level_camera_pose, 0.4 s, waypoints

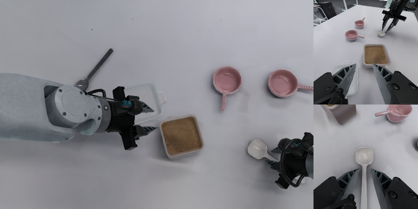R 284 956 183, -37 89 27, 58 -1 82, 28. L -14 886 256, 69 71 16, 24 0 -97, 40. Camera 978, 0 95 32, 100 0 0
R571739296463589527558499582028 L497722314569571516524500403040

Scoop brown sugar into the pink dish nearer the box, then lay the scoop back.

R573740294435560547559499581030
